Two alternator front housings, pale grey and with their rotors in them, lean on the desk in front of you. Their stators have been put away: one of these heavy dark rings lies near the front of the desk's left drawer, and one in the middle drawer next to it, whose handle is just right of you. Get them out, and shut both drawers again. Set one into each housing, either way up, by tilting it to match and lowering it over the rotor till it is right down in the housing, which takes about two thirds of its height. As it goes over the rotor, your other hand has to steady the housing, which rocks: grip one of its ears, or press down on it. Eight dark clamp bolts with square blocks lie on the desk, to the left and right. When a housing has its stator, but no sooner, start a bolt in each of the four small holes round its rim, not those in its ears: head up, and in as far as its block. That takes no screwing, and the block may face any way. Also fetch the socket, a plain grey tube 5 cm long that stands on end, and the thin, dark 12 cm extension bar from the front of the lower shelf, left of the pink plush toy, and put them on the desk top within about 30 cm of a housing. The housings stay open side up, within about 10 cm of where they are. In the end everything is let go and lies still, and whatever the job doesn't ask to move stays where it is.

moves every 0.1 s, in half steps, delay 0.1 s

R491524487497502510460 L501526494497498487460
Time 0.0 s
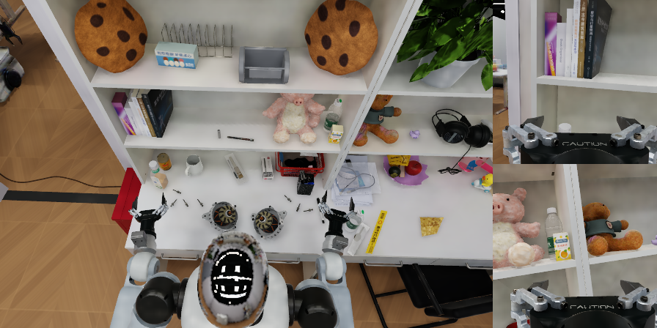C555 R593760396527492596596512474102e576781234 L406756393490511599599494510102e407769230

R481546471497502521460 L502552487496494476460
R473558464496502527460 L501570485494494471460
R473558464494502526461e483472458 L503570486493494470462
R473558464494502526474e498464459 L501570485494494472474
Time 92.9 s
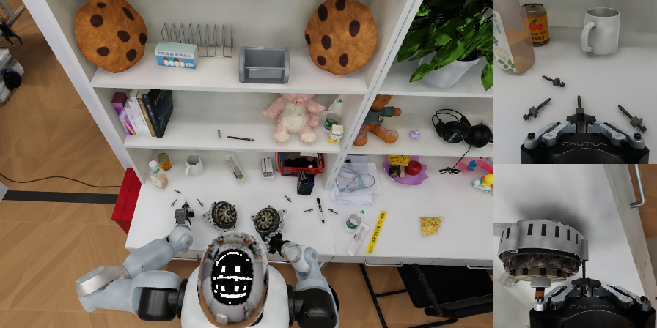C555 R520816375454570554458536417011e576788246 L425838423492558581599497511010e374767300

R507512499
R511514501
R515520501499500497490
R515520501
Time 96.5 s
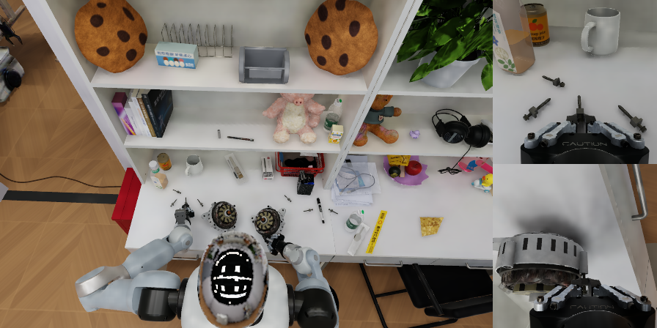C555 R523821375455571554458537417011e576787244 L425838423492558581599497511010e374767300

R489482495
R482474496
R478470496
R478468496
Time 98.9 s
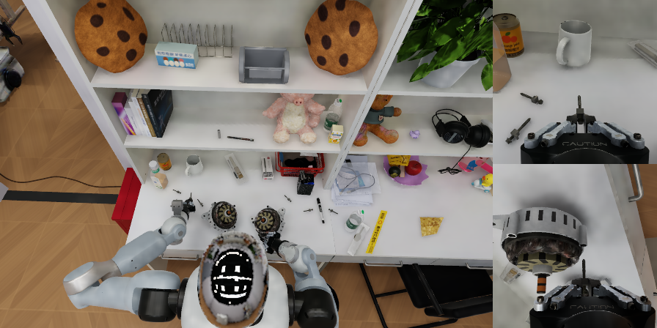C555 R517812374455571554458537417011e576789247 L434826425512564576599488494010e369758302

R503484504e489508508 L540468527491530487491
R509482509 L538468527491530487491
R513484509500498500490 L536470527491530487491
R512484508 L535470528490530488491
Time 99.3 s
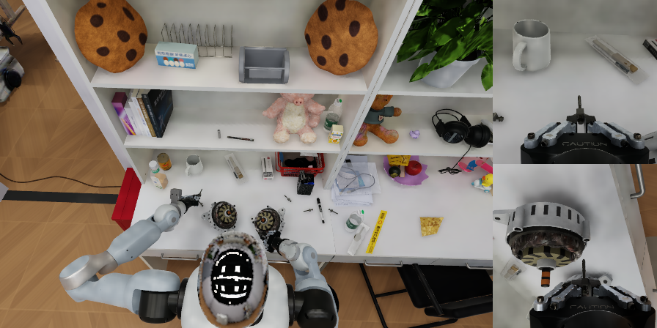C555 R517809374454571553460536416011e575790249 L446821428537567564593476472010e368754307

R515484510 L538472527490530488491
R512486508 L544474528489530486491
R512486508500498500490 L542476527489528486491
R510484507 L518484522520544514491e501466547
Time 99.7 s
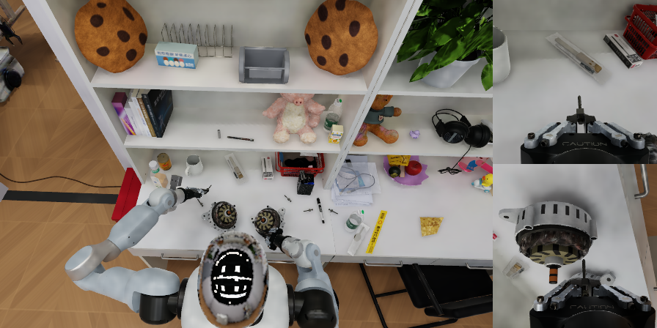C555 R519806375453571552461536415011e577790252 L456816432557567547581463454010e370753315

R513484509 L498494513549560540491e487446531
R512484508 L489504499556566550491
R512484508500498500490 L496502498555566547491
R513484506 L496500500555566547491
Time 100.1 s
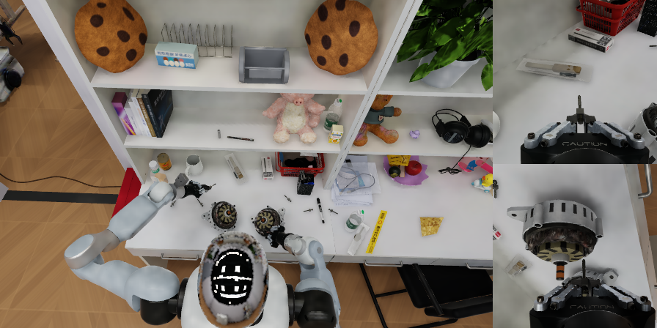C555 R521803376452571552462536415011e579791255 L459814433559568543555505417010e369746322

R513486509 L493500501557566548491
R512486508498498499490 L495498502557566548491
R510486507 L494500499557566548491
R513490509 L496498500558566546491
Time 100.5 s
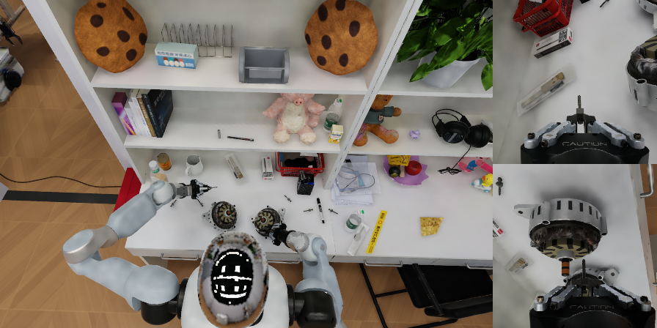C555 R522800377451572550463536414011e581791259 L460815431556570544499554416010e368742324

R511494505 L496498500558566546491e500498500
R511494505e522494513 L497496501555566547491e500500500
R511494505498500499490e526492515 L499494502556566545491
R511496505 L503492504558568546491
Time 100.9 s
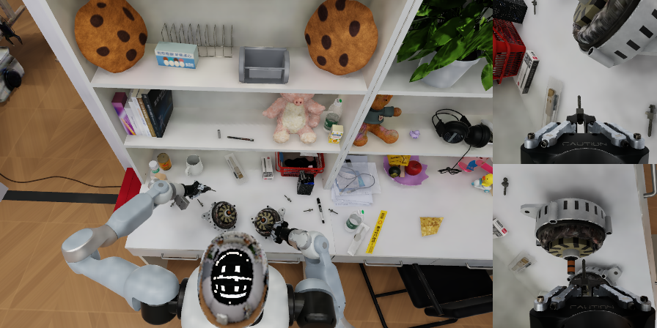C555 R524798378451572550463535414011e584791262 L459817430554570547442571459010e368740324

R508494506500498500490 L500498500555566547491
R510494507 L500496500556566545491
R513496509 L501496498556568545491
R514498507498498499490 L496500498555566547491
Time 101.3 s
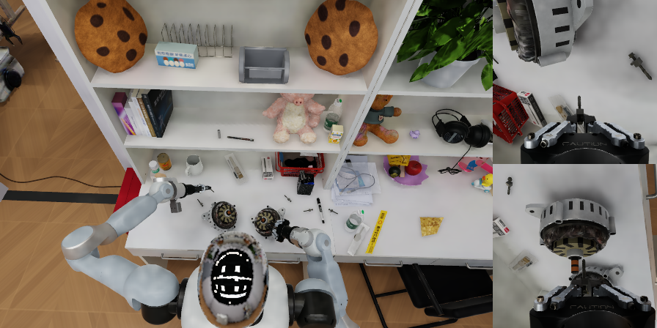C555 R525796379451572550465536414011e586790264 L458818430554568550416548525010e368738326

R514498507e517494515 L496498498558566546491
R513498509 L499496497558566546491
R513498509 L497498496555566547491
R513500509498498499490 L501496498555568547491
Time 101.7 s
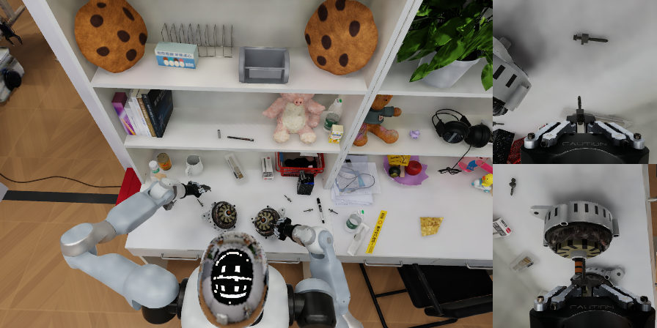C555 R527796381451572549466535413011e588790266 L456819431555566551434497575010e368734327

R513500509 L498498499555566547491
R513500509 L496500500556566545491e499490502
R513500506500498500490 L499498497558568546491e499488502
R514502507 L520494490529544523491
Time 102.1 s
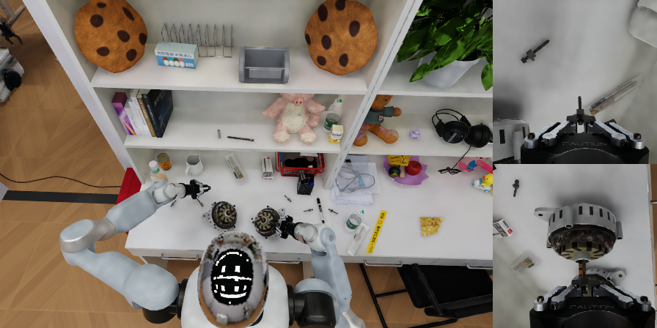C555 R528795382450572547468535412011e590790268 L455818433559564550488446583010e368731329

R515504510 L546486478501522498491
R513502509498500499490 L562482477494518490491
R513502506498498499490e516492512 L559484480493518492491e516488530
R513502509 L559482484495518493491e518484536
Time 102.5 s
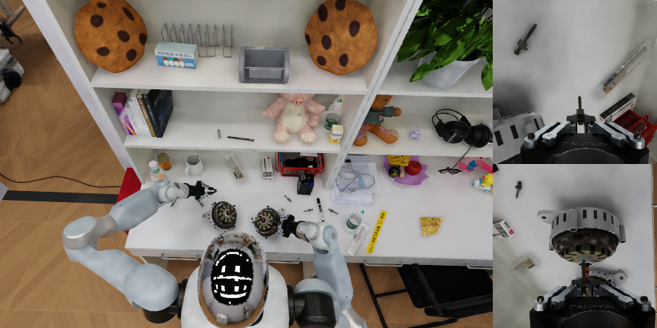C555 R530796383450573547469535412011e591789269 L465816428567563540505443582010e369731332

R515504510498500499490 L558484482495518493491
R513502509 L558488477495518493491
R514502507498498499490 L557486479495518493491
R514504507 L559484480493518492491
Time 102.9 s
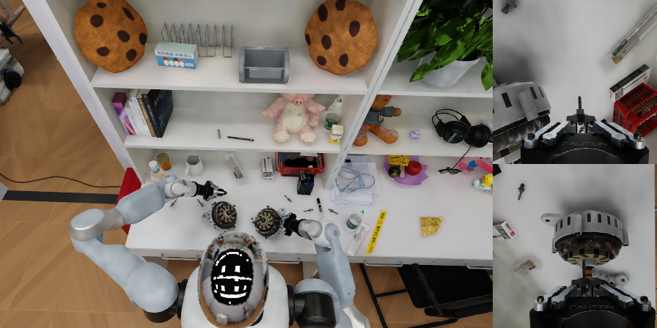C555 R532796384449573545470534411011e593788271 L478814423575560527513446583010e374729338

R513504509 L558482482495518491491e528490538
R513506506 L560482483495518491491e530490539
R513506506499498502490 L556488481495518493491
R513508504 L556488481495518493491
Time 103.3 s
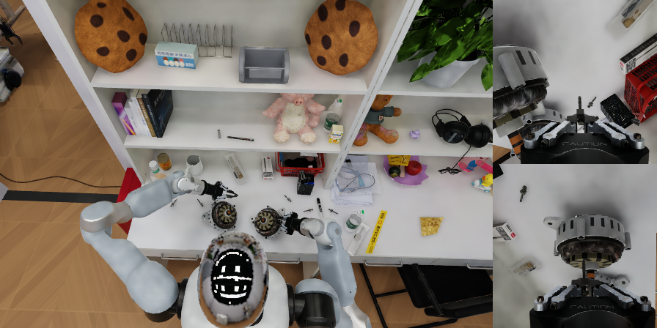C555 R533797386449573545471534411011e593788272 L491811419582556513521449584010e379729346

R513510504 L556486481493518492491
R510510503 L559484480493518492491
R510510503 L558484482495518493491
R508508502 L558484482495518493491
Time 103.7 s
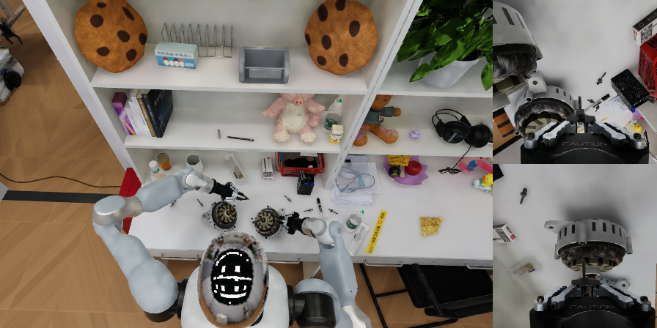C555 R535798386448573544472534410011e593788272 L504808413586551498530453583010e386731352

R508508502 L557486483495518491491
R506506501 L533492492496510494491
R506506501 L528496494497508496491
R505506503 L531494491497510496491
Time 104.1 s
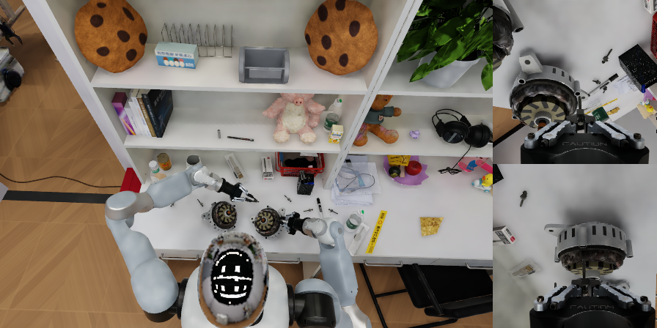C555 R536799386448573544472534410011e593788271 L514807410587547487536454581010e394734358

R505506503 L537490487495510496491
R504506502 L522494495497506496491e516524503
R504504500 L514504503e510530498
R504504500 L513510504
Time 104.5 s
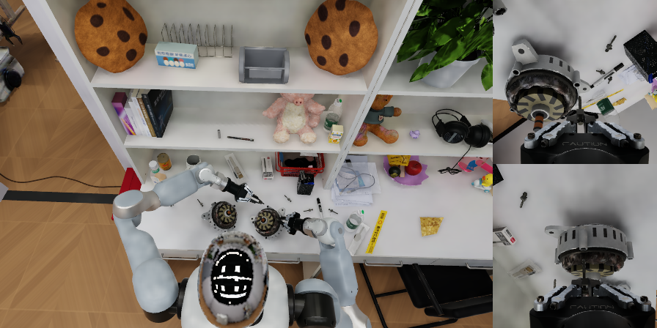C555 R536800387448573544472534410011e593788271 L519806407588544481540455580010e398736360

R504504500 L512510503
R504504500 L509508504
R504504502 L509508504
R504504502 L510510503500502500491
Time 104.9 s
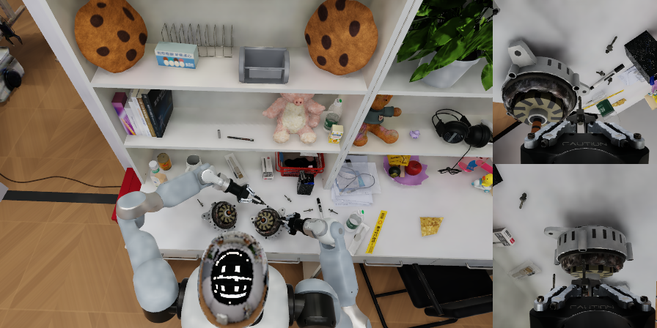C555 R537800387448573544472534410011e593788271 L522808408588544481540455580010e400739360

R504504502 L508510502e512522499
L504506502e506520496
L503500504
L500496504
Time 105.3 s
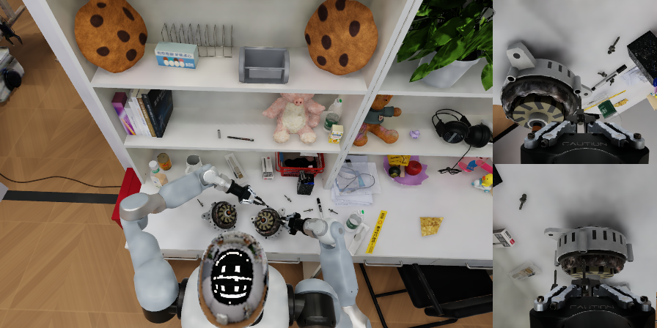C555 R537801387448573544472534410011e593788270 L523810408588544480541455579010e402742360

hold
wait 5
R503504499 L498506499
R506510501 L495510496
R508510502 L496510494
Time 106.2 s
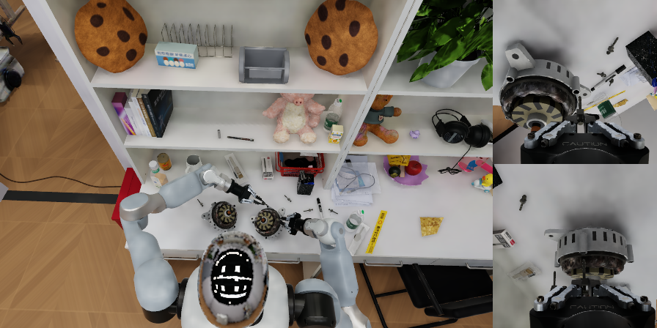C555 R538801387448573544471534410011e593788270 L523810408587544480541455579010e402742360

R507510504 L498510495
R505510503 L502510496
R504510500 L504510497
R504508500 L505510498
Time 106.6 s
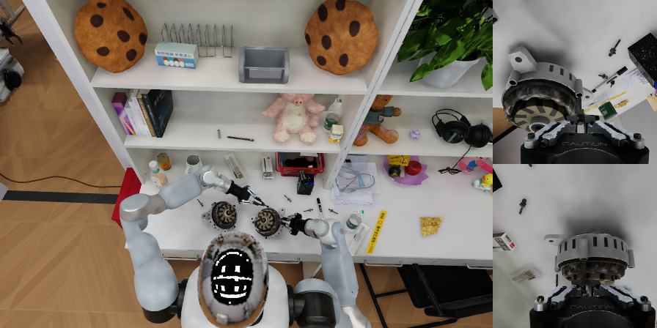C555 R539803387448573544471534410011e593788269 L523812408588544480541455579010e402743360

R505508503 L505508498
R504508502 L505510498
R506510501 L507512499
R511516501 L509514500
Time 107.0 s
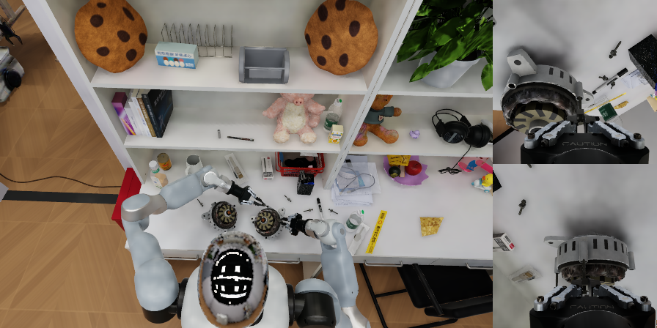C555 R539804388448573544472534410011e592788269 L523813408588544480541455579010e403744360

R513516502 L507512499
R500500500500500500490 L500500500
R500500500 L500500500
hold
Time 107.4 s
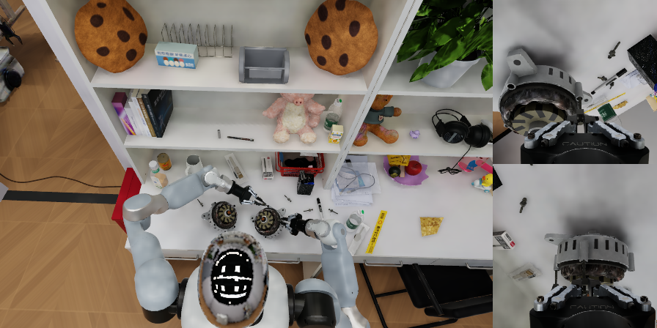C555 R539804388447572545472535411011e592788269 L524813409588544480541455579010e404744361

hold
R505502503 L501504498
R510504503497502496490 L502504496
R512508503 L502504496
R513514502 L502506496
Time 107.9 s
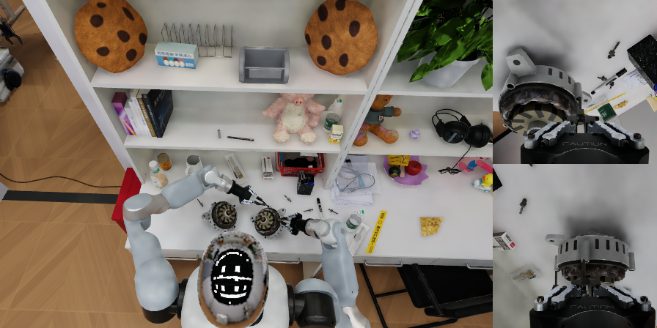C555 R539804388447572544472534410011e592788269 L524813409588544480541455579010e404744361

R500500500500500500490 L500500500
hold
hold
hold
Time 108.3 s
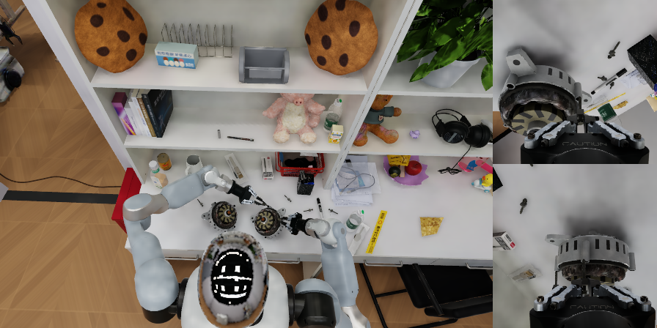C555 R539804388447572544472534410011e592788269 L524813409588544480541455579010e404744361

hold
R501500498 L501502498
R500500496 L500502496
R502500496 L500502496
R504502497499500497490 L499504497
R504504500 L501508498
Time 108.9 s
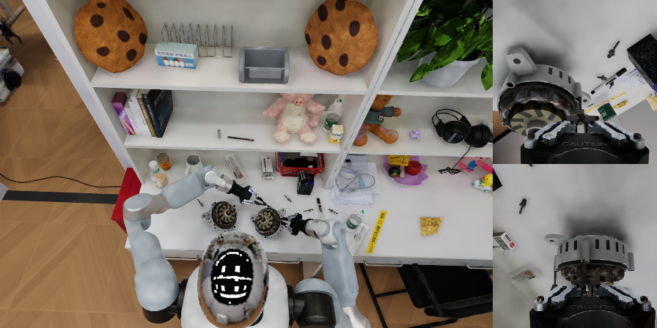C555 R539804388447573544472534410011e592788269 L524813409588544480541455579010e404744361

R504506500 L501510498
R506510501 L503512499
R508514502 L504514497
R511518501500500500490 L505518498498500504491
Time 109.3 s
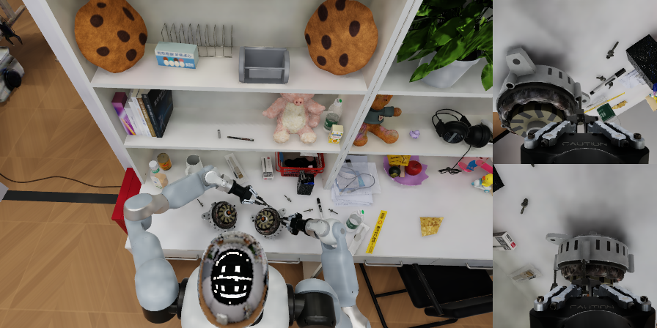C555 R539804388448573545472535411011e592788269 L525813409588544481540454579010e405744361

R500500500 L500500500500500500491
R500500500500500500490 L500500500
hold
L497502505
